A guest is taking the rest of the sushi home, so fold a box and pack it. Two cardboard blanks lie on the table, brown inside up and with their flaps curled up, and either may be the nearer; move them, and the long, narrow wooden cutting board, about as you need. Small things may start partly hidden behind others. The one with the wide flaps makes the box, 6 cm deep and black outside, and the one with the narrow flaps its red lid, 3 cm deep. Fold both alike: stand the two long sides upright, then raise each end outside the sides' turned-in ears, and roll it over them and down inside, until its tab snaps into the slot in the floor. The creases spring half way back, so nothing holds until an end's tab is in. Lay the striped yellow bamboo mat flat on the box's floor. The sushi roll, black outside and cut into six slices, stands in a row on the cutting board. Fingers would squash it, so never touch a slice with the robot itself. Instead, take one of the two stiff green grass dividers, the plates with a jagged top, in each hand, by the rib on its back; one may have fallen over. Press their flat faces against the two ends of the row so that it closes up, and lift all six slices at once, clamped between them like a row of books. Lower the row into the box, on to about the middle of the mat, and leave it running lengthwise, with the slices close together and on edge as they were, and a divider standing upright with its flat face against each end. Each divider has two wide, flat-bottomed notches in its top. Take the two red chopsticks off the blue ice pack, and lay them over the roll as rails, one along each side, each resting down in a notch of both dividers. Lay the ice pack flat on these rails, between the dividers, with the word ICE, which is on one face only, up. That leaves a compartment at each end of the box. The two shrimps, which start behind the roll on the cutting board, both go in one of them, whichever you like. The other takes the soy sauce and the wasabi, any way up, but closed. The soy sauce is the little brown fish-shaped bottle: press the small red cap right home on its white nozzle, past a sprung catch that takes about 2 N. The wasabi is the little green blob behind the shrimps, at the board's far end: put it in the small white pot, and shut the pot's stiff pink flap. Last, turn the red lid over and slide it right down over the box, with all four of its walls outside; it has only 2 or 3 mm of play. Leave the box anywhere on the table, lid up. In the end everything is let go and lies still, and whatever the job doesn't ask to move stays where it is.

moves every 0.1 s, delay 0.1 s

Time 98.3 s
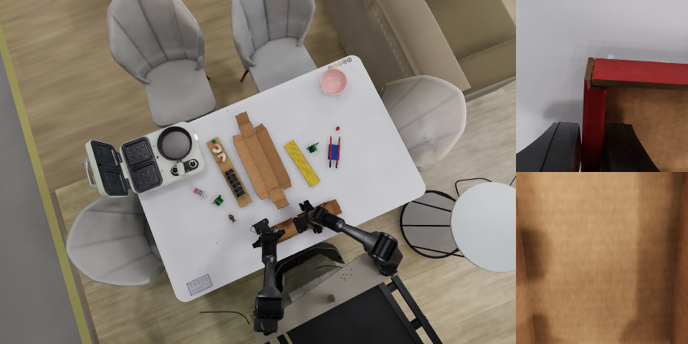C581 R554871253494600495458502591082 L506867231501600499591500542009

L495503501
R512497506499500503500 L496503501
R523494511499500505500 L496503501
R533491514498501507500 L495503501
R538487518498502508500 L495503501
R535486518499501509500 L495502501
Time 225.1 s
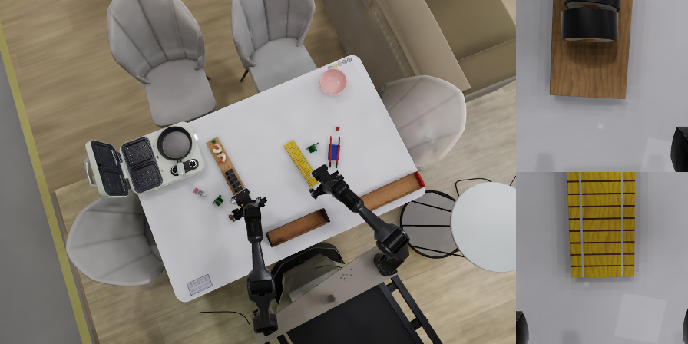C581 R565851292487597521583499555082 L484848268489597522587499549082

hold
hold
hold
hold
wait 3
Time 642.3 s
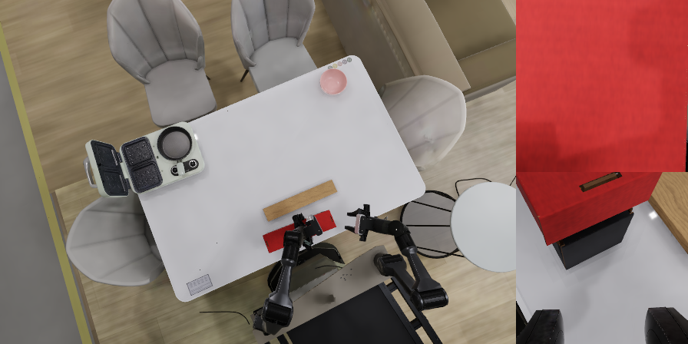C581 R592846252435575515512490599041 L549845243538592514537499407079

R502507503497502499500
R501505503
R500503502
R500502501
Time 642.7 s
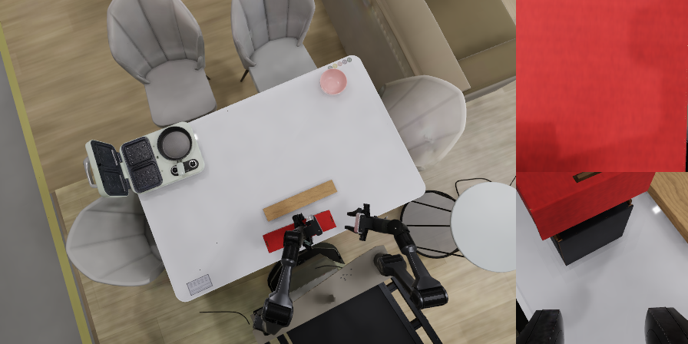C581 R593847252436576514513493599041 L549845243538592514537499407079

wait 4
L502501500504500502500
L505501500508500504500
L507501499511500506500
L507500498512500506500
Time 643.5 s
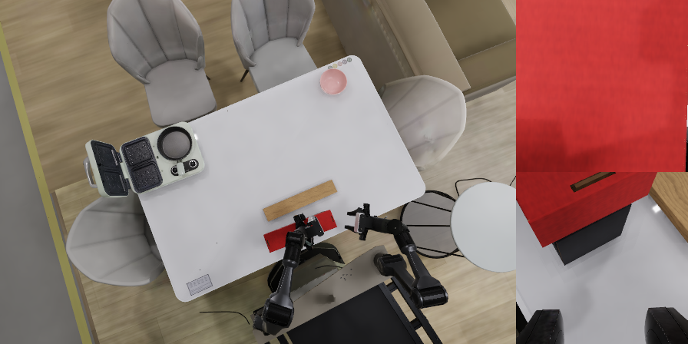C581 R593848252437576514514493599041 L551846243535592518536504407079

L506500499512500506500
L505500500512499506500
L502503501509499505500
L500505501507499503500
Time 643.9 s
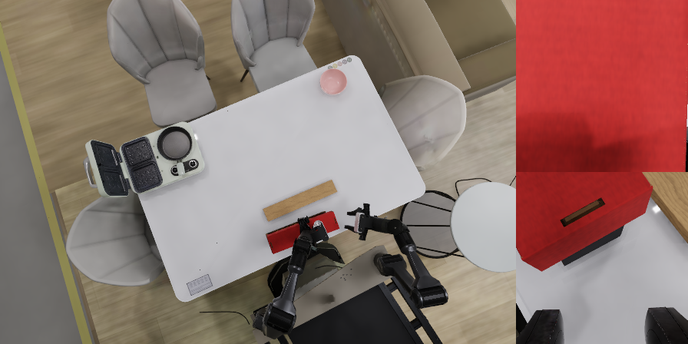C581 R593848253436576514514493599041 L553847242529592527535516408079

L498507502504500502500
L498509502503500501500
L497508503503500501500
L496510503503500501500
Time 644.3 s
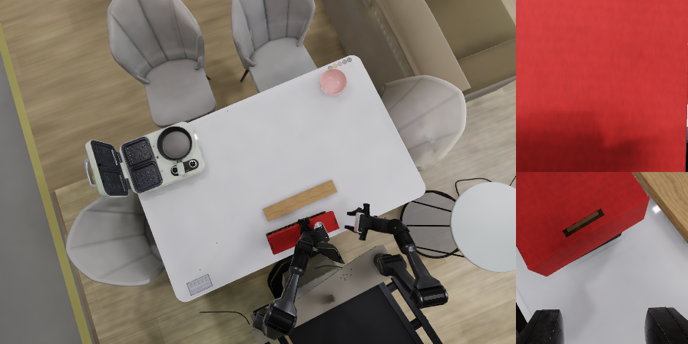C581 R593848252436576514514493599041 L554849242528591530536519408079

L495508504
L493505504
L492503505
L491503505
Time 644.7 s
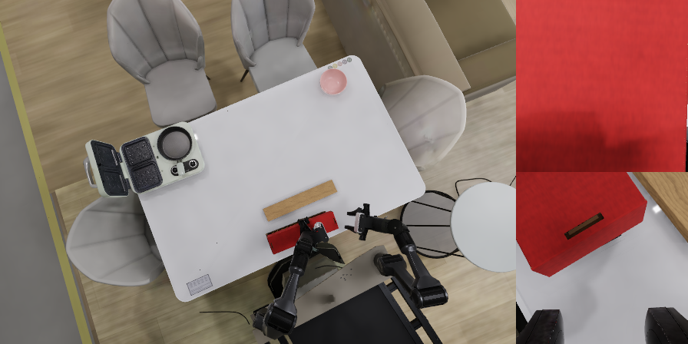C581 R593848252436576514514493599041 L553850242528591531535520409079

L490503505
L490503505
L490503505500500500500
L491503504
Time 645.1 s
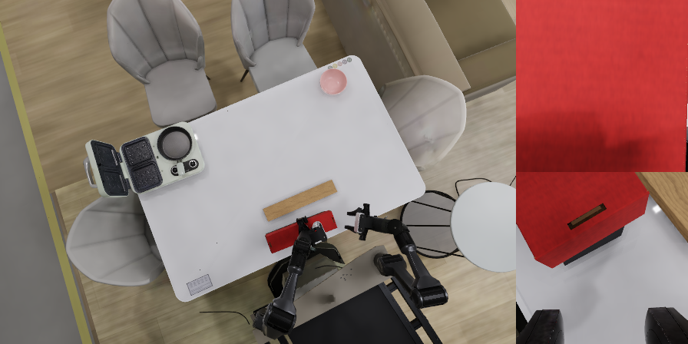C581 R593848252436576514514493599041 L552850243528591531535520409079

L493504504497500499500
L495504503495500499500
L496504503494500498500
L496502503494500498500
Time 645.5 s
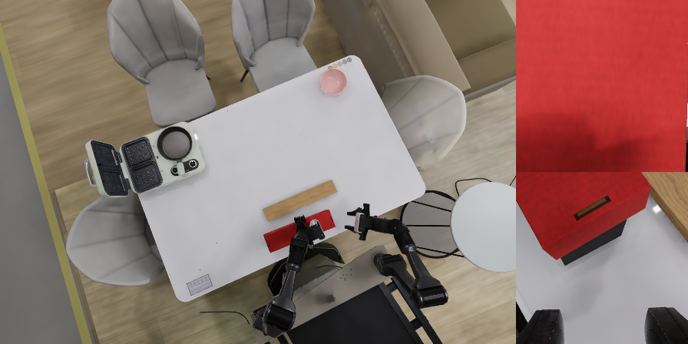C581 R593848252436576514514493599041 L550852244529592527536516408079

L496502503493500498500
L496502503493500498500
L496503502493500497500
L496502502493500497500
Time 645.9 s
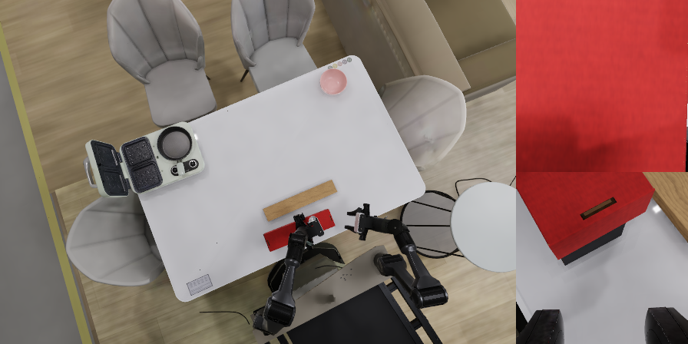C581 R593848252436576514514493599041 L550852244531593520536508407079

L496502502494500497500
L496502502495501497500
L496502502498501497500
L496502502
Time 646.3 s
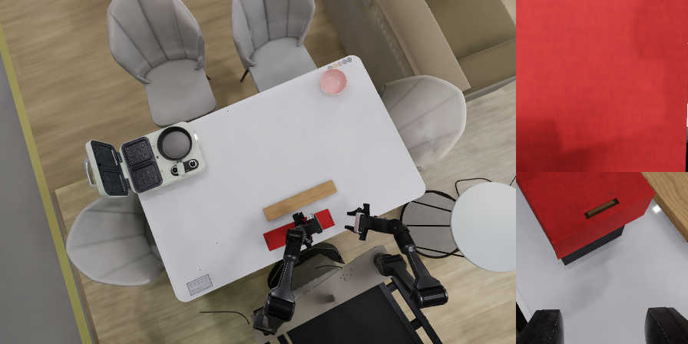C581 R593848252436576514514493599041 L550853245534593514537500407079

L496501501501501498500
L496502501501500497500
L495503500501500497500
L495504500502500497500
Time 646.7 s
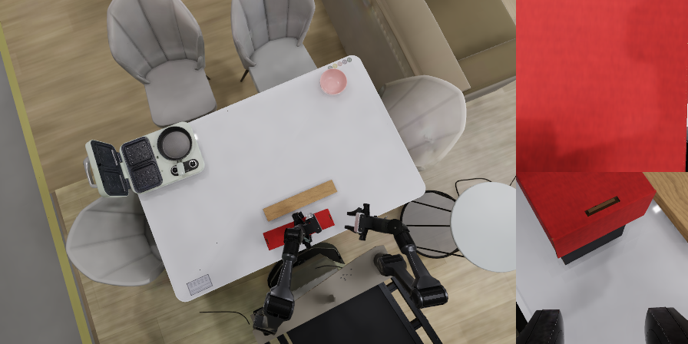C581 R593848252436576514514493599041 L549854245537592513536499407079

L496504500
L496505500
L496506499
L496509499
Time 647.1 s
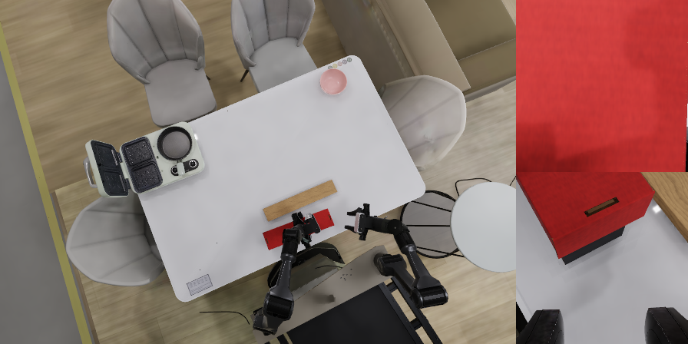C581 R593848252436576514514493599041 L549855245539591514536499407079

L496508499
L497509499
L497510499
L497510499
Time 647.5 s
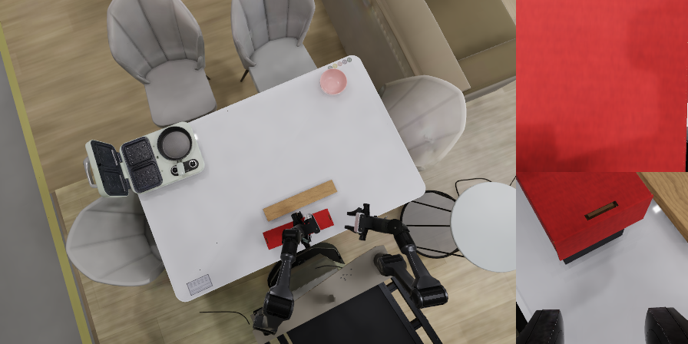C581 R593848252436576514514493599041 L549856245539591515536500407079

L497510499
L497511498
L497510498
L497508498
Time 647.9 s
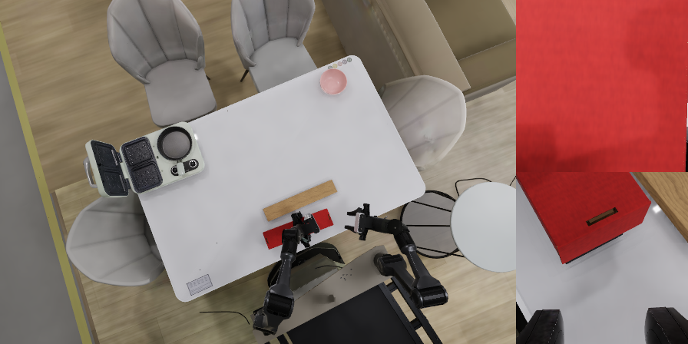C581 R593848252436576514514493599041 L549859245539591515536500407079

L497505498
L497504498
L497504498
L497504498
L497504498
L497503498
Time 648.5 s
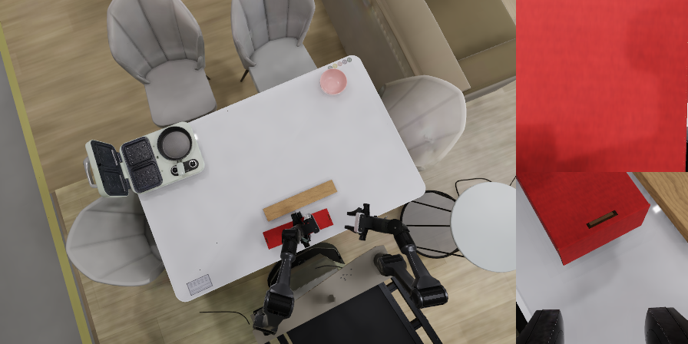C581 R593848252436576514514493599041 L549860245539591515536500407079

L497503498
L497502498
L497502498
L497502498
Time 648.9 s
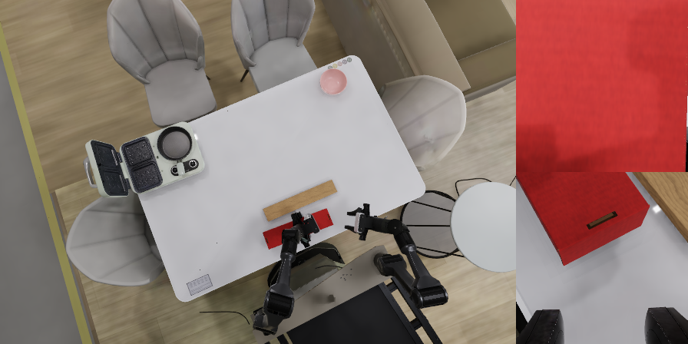C581 R593848252436576514514493599041 L549860245539591515536500407079

L498502498
L498502498
L498502498
L498502498
L498502498
L498502498
L498502498
L498501498
L498501498
L498501498
L498501498
L498501498
L499501498
L499501499
hold
L499501499
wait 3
L499502499
L499504500
L500505500
L500506499
L500506499
L500506499
L499506499
L500505499
L500506499
L499506499
L500506499
L500506499
L500505499
L500506499
L500506499
L500505499
L499506499
L500504499
L500502500
L500501500
L500500500
L500500501500500500514
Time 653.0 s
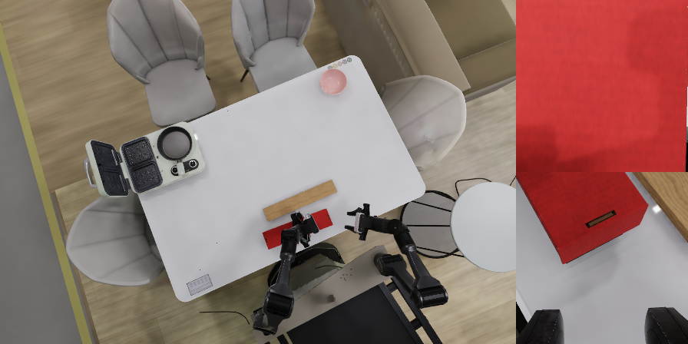C581 R593848252436576514514493599041 L549860245540590516536500407079

L500500501501500500505
hold
L504497502
L506495503
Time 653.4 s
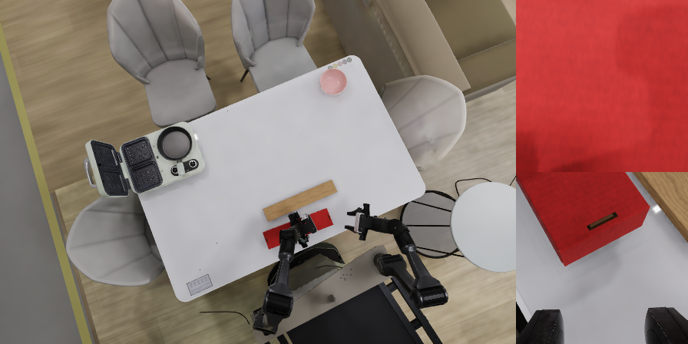C581 R593848252436576514514493599041 L547861245539591515538499407082

L506495503
L506495503
L507495503
R512493506499503499500 L507495503
R525486511499505498500 L507495503
R526483511498505498500 L507495503
R524483511497509496500 L506486503
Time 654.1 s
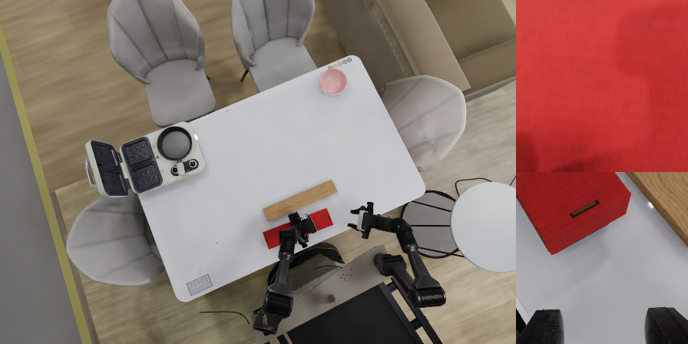C581 R597846255438577516518494598041 L547861245539591515538499407082

R522485512496515495500 L506477503
R523486515495520494500 L506470503
R523486516494522494500 L505464503
R524485517494523493500 L499461499503501499500
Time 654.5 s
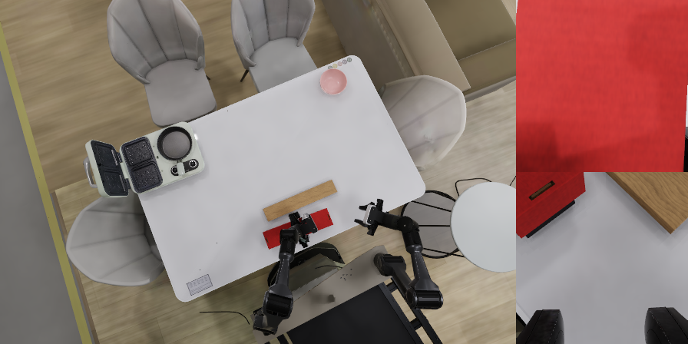C581 R604843259444580521531497595041 L547859245539591514538499407082

R525485518495523493500 L492461495503501499500
R524486517496522493500 L482462490504501500500
R523487516496520493500 L474465488504500500500
R519489514498517494500 L474471487504500500500
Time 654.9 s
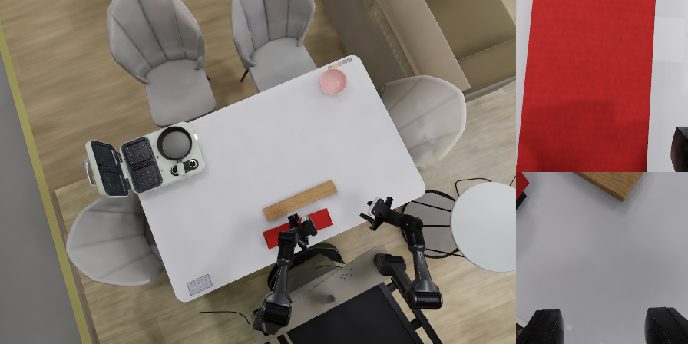C581 R612839264457586527556502583041 L544847242539591515537499407082

R519489514498516494500 L473475485503501500500
R519490515498516494500 L474476485503501501500
R518490515498515494500 L476478485
R513492512500511495500 L485484490
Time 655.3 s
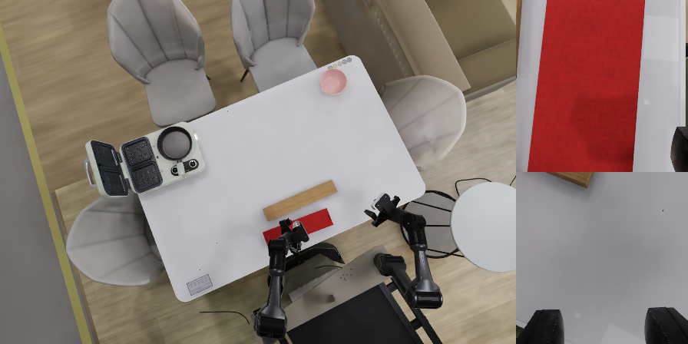C581 R617837267466589529569503572041 L535839238539590518539502408082

R512493511500509495500 L487488492
R511493510501507495500 L488490493
R511493511501507495500 L489490492501501500500
R511493510502506495500 L491491493
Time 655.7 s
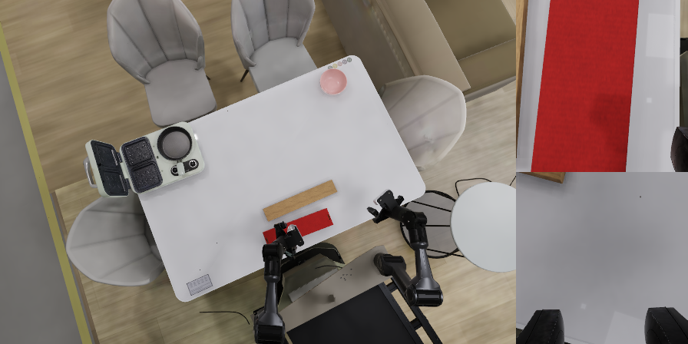C581 R620836269471591529576504564041 L529835235538590519539503408082

R510493510503505496500 L493492495
R509493509503504496500 L494494496
R509493509503504496500 L495495496
R509493509503504496500 L495495496501502500500
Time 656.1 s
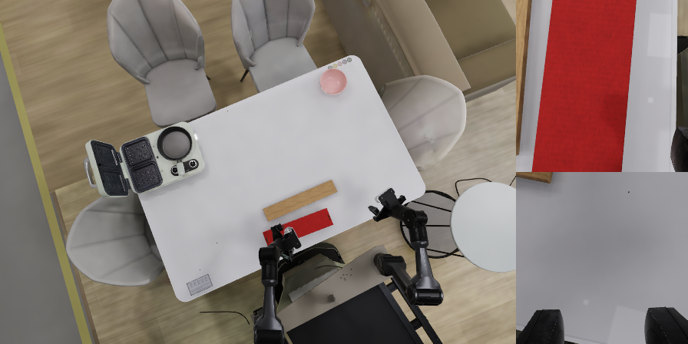C581 R621835270474592528580504560041 L526832233538590520539504408082

R509493510503504495500 L495495496
R508493509503503496500 L497496497
R507493508504502496500 L499498499
R506494507504501496500
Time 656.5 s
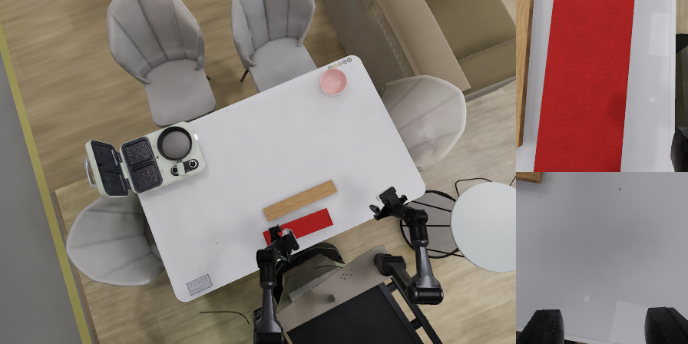C581 R622835270476593528582504557041 L525831232538590521539505408082

R506494507504500496500
R506494507504500496500
R505494507505500497500
R506494508505500497500
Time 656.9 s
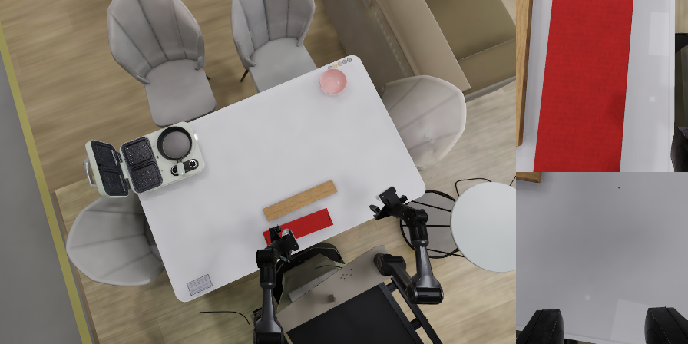C581 R622835270476593528582504556041 L524831232538590520539505408082

R506494508505500497500
R505494507505500496500
R505494507505499496500
R505494507505500497500
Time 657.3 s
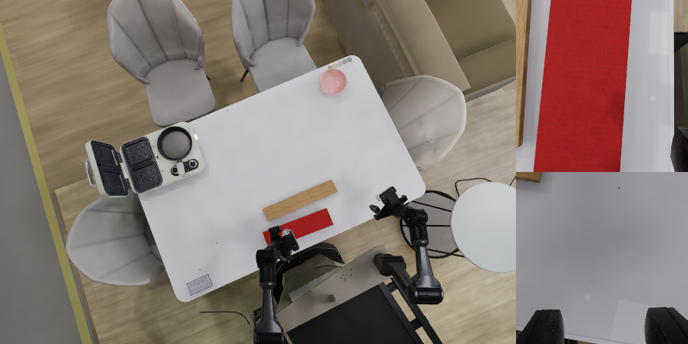C581 R622835270476593528582504556041 L525831232538590520538505408082

R505494508505500497500
R505494508505500497500
R505494507505500497500
R505494507505500497500
R505494507505500497500
R505494507505500497500
R504494507505500497500
R504495507505500497500
R504495507504500497500
R503495506504500498500
R503495506504500498500
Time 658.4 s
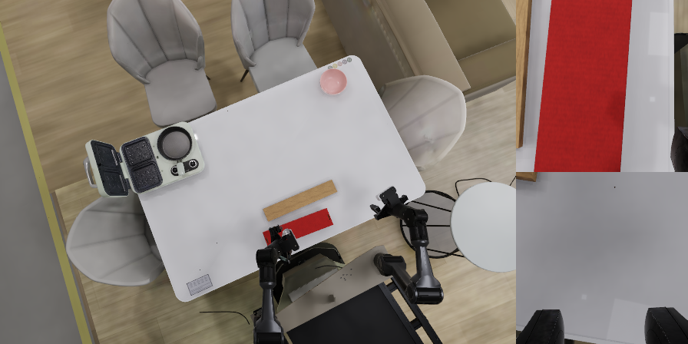C581 R623835271478593528582503557041 L525831232538590520538505408082

R503495505503500498500
R502495505503500499500
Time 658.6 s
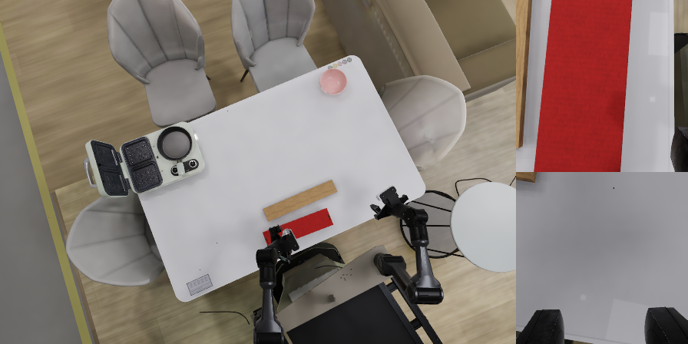C581 R623834271478593528582502557041 L525831232538590520538505408082

done
